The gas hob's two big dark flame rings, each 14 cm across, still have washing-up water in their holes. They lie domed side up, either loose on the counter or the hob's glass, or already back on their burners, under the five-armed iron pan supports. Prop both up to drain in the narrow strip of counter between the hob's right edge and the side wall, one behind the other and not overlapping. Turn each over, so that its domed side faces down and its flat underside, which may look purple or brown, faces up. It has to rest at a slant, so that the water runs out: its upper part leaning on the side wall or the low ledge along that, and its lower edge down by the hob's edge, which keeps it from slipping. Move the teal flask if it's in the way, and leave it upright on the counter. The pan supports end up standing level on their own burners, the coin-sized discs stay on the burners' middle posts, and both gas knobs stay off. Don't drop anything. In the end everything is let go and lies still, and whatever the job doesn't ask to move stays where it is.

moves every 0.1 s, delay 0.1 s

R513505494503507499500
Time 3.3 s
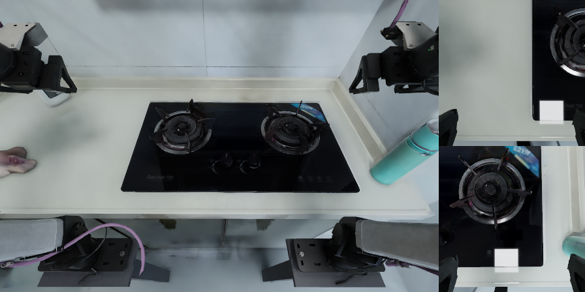C554 R582563336502589546600498500090 L409564336499589546600501500090

R525510488505515498500
R536513482508521497500
R539508482511523496500
R540506485512523496500
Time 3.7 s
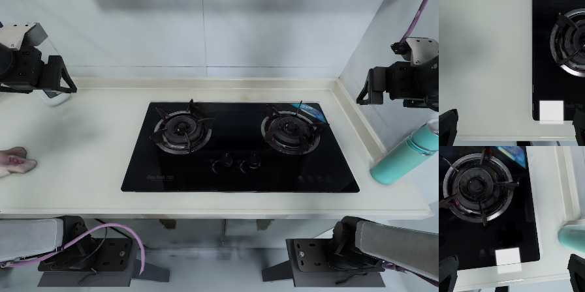C554 R589568330509588547599497485090 L409564336499589546600501500090

R541507488512523495500
R541508489512523495500
R541508488512524495500
R529501494510517496500
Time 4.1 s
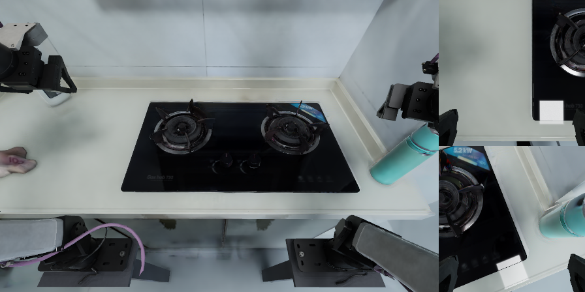C554 R602573323524584549592496461090 L409564336499589546600501500090

R527498496510515495500
R527498496510514495500
R528502493509515496500
R520499495507511497500
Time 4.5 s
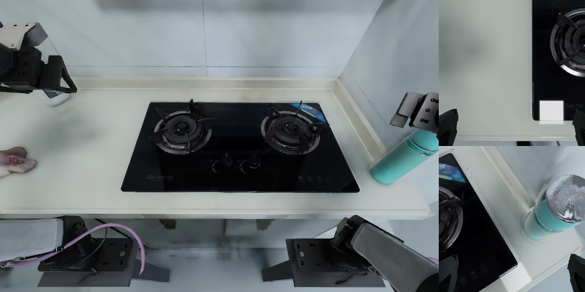C554 R611577319536579549583497444090 L409564336499589546600501500090

R517497498507509496500
R515497498506508496500
R515498496506508497500
R514497497505508497500
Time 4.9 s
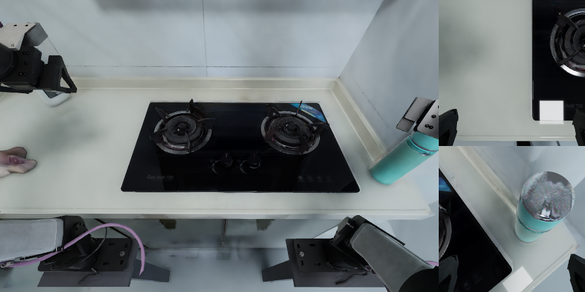C554 R614578318540577549579498438090 L409564336499589546600501500090

R513497498505507497500
R512497498505506497500
R512497497505506497500
R512497497505506497500
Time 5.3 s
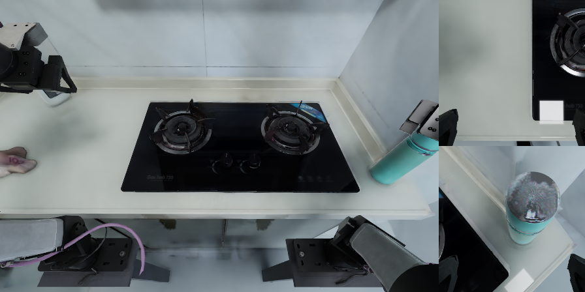C554 R617579317544576548575499434090 L409564336499589546600501500090

R509496499504505497500
R506495500503503497500
R504494501503502497500
R503495501503502498500
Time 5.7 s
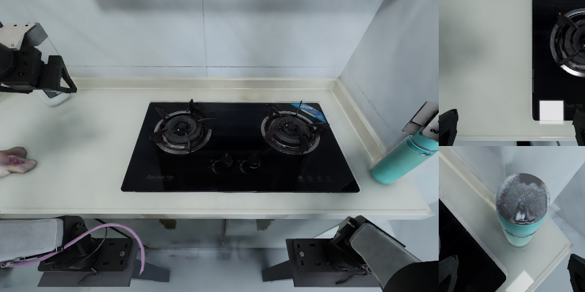C554 R619579316546575547572499431090 L409564336499589546600501500090

R503495500503502498500
R503495500502501498500
R502496500
R502497500
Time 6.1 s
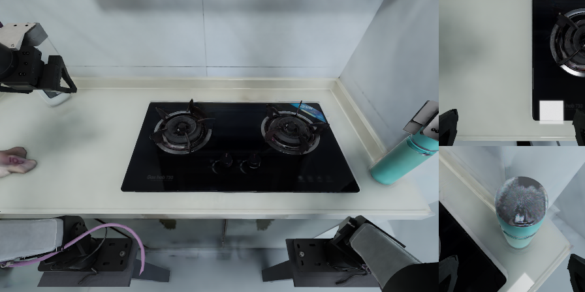C554 R619578316547574548572499431090 L409564336499589546600501500090

R502498500
hold
hold
hold
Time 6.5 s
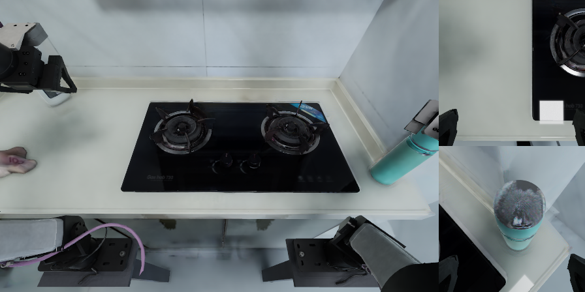C554 R620578316548573548572499430090 L409564336499589546600501500090

hold
R507509504
R514518508
R519527512
R520529516
R514517514
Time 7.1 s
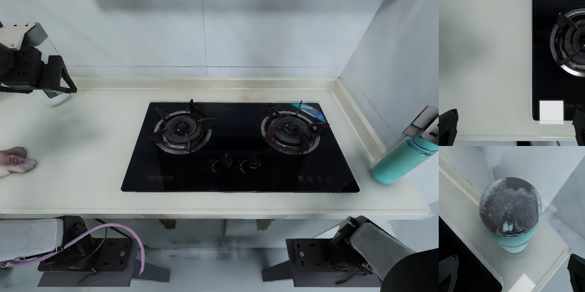C554 R624584317549574546570499428090 L409564336499589546600501500090

R512511516503497498500
R510508516503497498500
R509512516502497499500
R506511512501497500500
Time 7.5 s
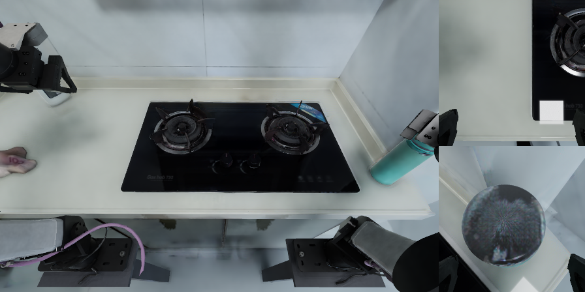C554 R629589321550573546569498428090 L409564336499589546600501500090

R504509511501497500500
R503507511501497500500
R503509511501497501500
R503511510500497501500
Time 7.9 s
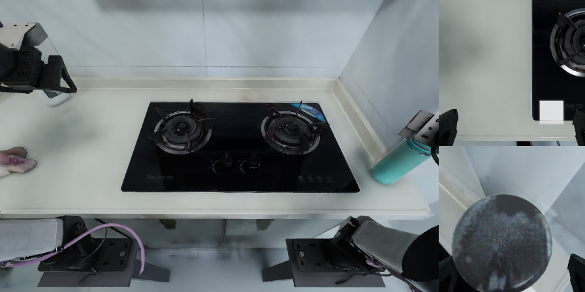C554 R631591322551572547569498428090 L409564336499589546600501500090

R502511509500497501500
R501510509500497501500
R501509509500497501500
R500507507500497501500
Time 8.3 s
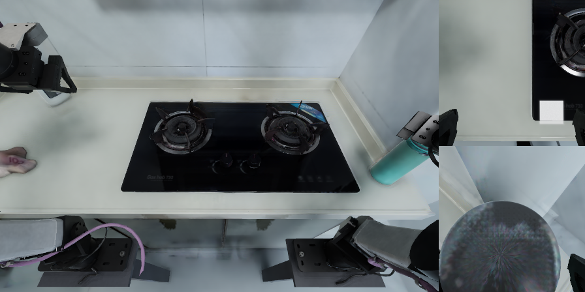C554 R632593324551572547569498428090 L409564336499589546600501500090

R498506505
R497505504500497502500
R496505504500497502500
R496505504500497502500
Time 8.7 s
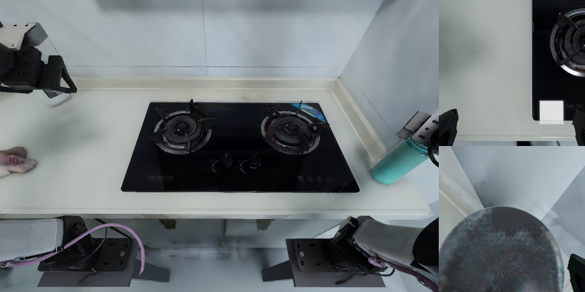C554 R633593325551572547569498428090 L409564336499589546600501500090

R496505504500497502500
R496505504
R497504502
R499502501
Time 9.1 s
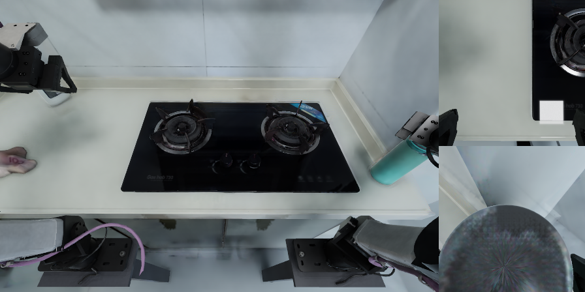C554 R632595325549573548571499429090 L409564336499589546600501500090

hold
R500500501500500500460
R500500500500500500460
R500500500500501500460
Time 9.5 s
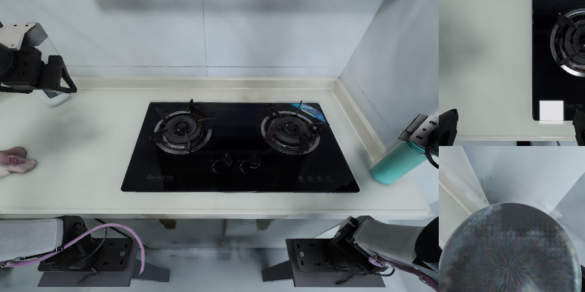C554 R632595326548573548571500430068 L409564336499589546600501500090

R500500500500501500460
R500500500500501500460
R501500499500501500460
hold
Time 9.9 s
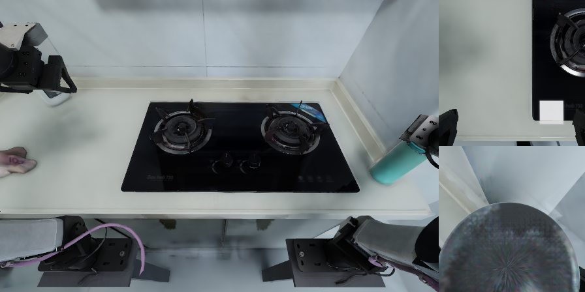C554 R632595326548573548571500430066 L409564336499589546600501500090

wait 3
R504483504503500496490
R507466508507500492490
R509457500507503493490
R511448492507506493490
R516449482507510492490
R521457472507514491490
R520474472505513492490
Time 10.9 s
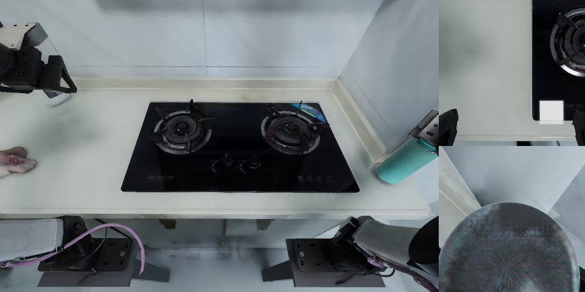C554 R635588321552572546566500425066 L409564336499589546600501500090

R517486477504511494490
R511496488504506494490
R507502496504503494490
R508492502505502493490
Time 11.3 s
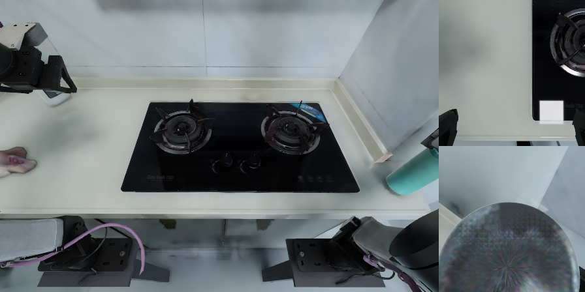C554 R637592314555573540559499420066 L409564336499589546600501500090

R509485504506501492490
R508485503505501493490
R506489502504501494490
R506488501504501494490
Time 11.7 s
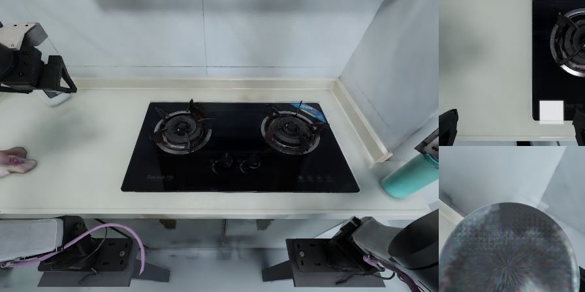C554 R636595314555573540559500419066 L409564336499589546600501500090

R505490500503501496490
R503493499502501497490
R501495498501501498490
R500498497500501499490
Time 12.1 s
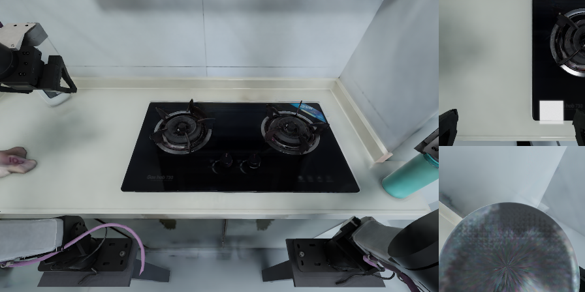C554 R637595314555573540559500419066 L409564336499589546600501500090

R499500497499501500490
R499500497
R499500497
R500500496
R500499496
R499500497500501500525
R499500497499501500525
R499500497499501500522
R499499498
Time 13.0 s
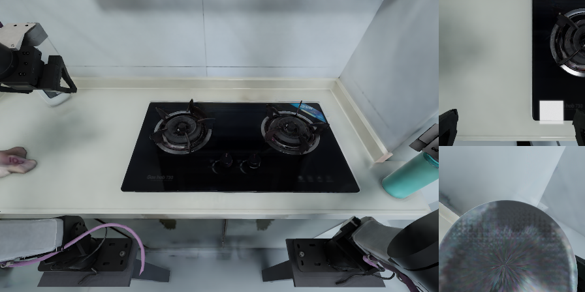C554 R637595313556573539558499419088 L409564336499589546600501500090

hold
hold
hold
hold
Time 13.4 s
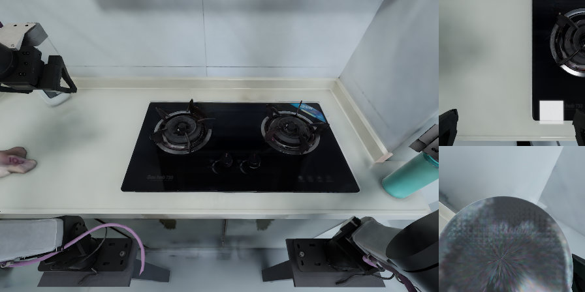C554 R636595313556573539558499419088 L409564336499589546600501500090

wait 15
R495486496
R489474492
R484462488
R481459486
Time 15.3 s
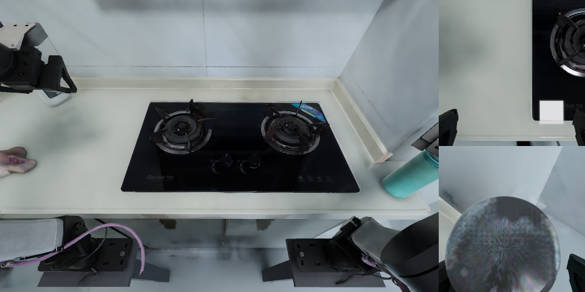C554 R634588312557572540558499419088 L409564336499589546600501500090

R473470487499498502500
R466481488498497504500
R458497494497494505500
R454505501497491504500
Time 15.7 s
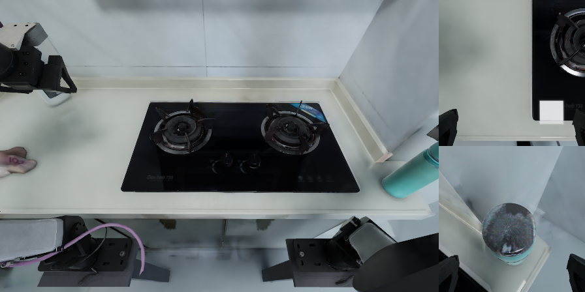C554 R628577309558570542559499420088 L409564336499589546600501500090

R453512505497490504495
R456518505497491503495
R458524503496492503494
R460525503496493503500
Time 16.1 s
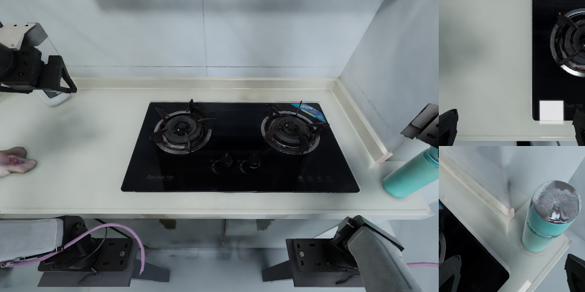C554 R612576312551569551571501429084 L409564336499589546600501500090

R461522503497494502500
R463520503497495501500
R464519502497496500495
R467520502497497500495
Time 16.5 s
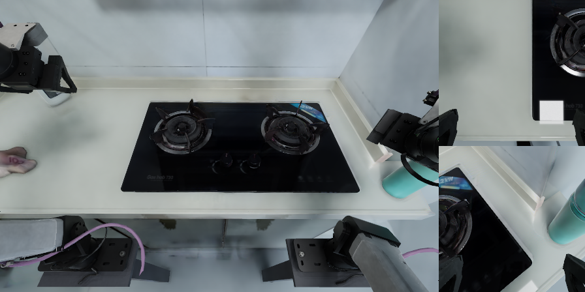C554 R594580316540569560582502443080 L409564336499589546600501500090

R468519501497498499495
R470518502498499499500
R470517503498499498500
R472519504498499497500
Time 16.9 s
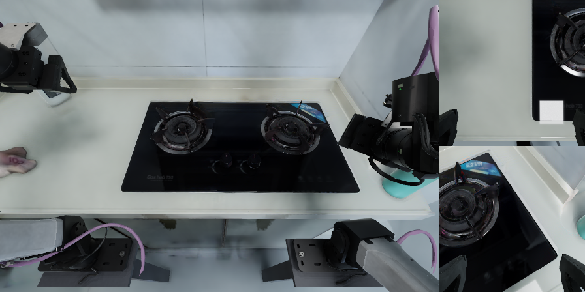C554 R582583318532570564588504453076 L409564336499589546600501500090

R471519505498499497495
R471518505499498496494
R470516506500498496494
R470515507501497496500
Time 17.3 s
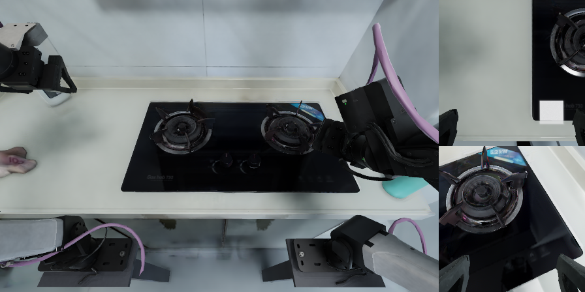C554 R567588321524571566593503463070 L409564336499589546600501500090

R469514509502496497500
R467512511503495497500
R465512512504494498495
R464512512504494498495
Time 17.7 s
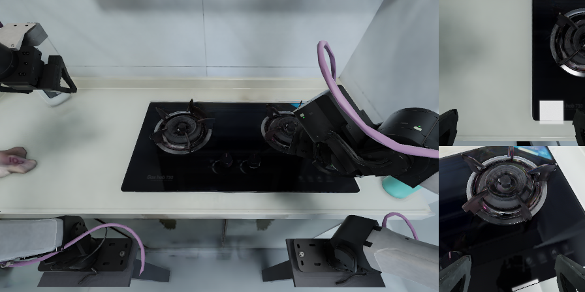C554 R556592323519572567596501471067 L409564336499589546600501500090

R463512513504493498495
R463510513504493498500
R461510513504492498500
R460509513505492498500
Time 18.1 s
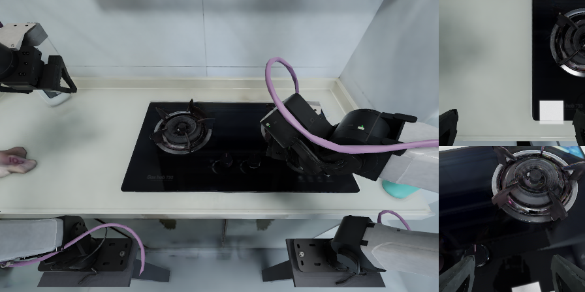C554 R543596326513572568598500481062 L409564336499589546600501500090

R458506514505491499494
R457504515506491499494
R455502516506490499495
R454503515505489499500
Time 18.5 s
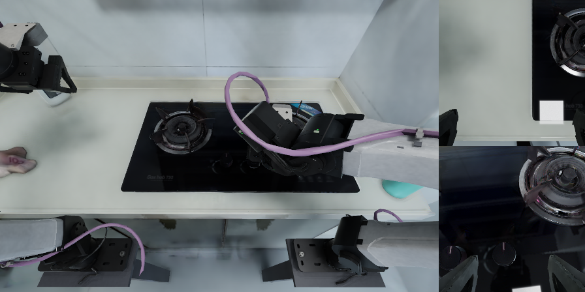C554 R528601329506571570600500492056 L409564336499589546600501500090

R455504515505489499500
R454505514504488499500
R453507513504487499494
R451508512503487499494
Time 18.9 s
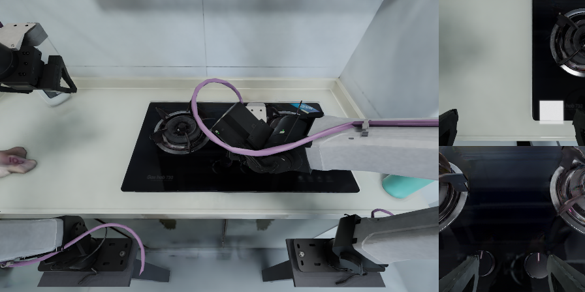C554 R517603333500569572600500501054 L409564336499589546600501500090

R450508511503487500494
R449508511502486500500
R450509510502486500500
R450510509502486499500
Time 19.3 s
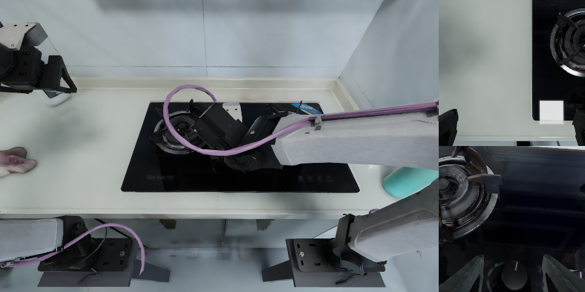C554 R503606337491568573599500512047 L409564336499589546600501500090

R452510508502486499495
R457510507502487499495
R464508505502489499500
R475506503501492499500
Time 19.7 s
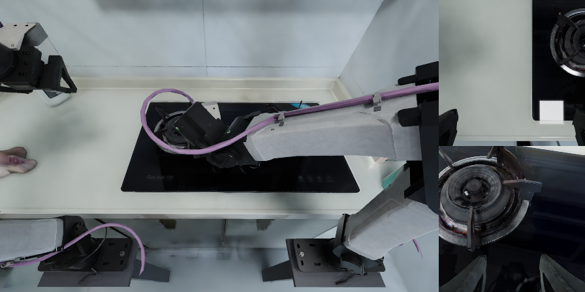C554 R490608340483567572597500523043 L409564336499589546600501500090

R478506501501493499500
R481507501501494499500
R481509501501494498500
R482509501501494498500
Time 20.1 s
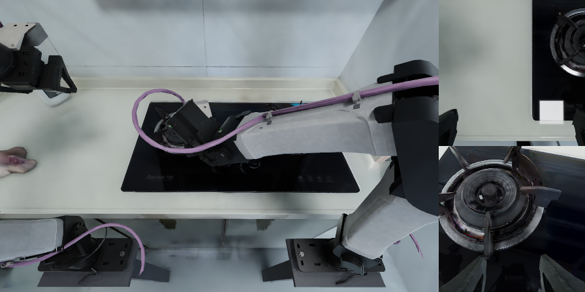C554 R485608341479567572596500527043 L409564336499589546600501500090

R483508500501494498500
R484507500501495499500
R484508500500495499500
R484508500500495498500
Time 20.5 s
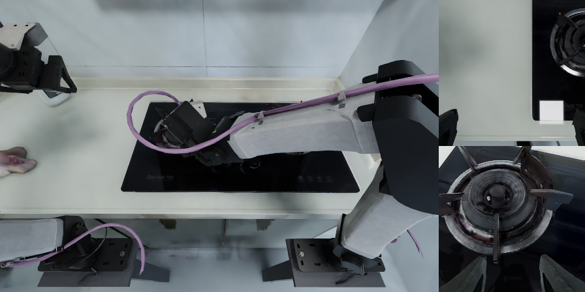C554 R481609342477567571595500531043 L409564336499589546600501500090

R487508499500496498500
R491507499500497498500
R494508498500497498500
R494508498500497498500
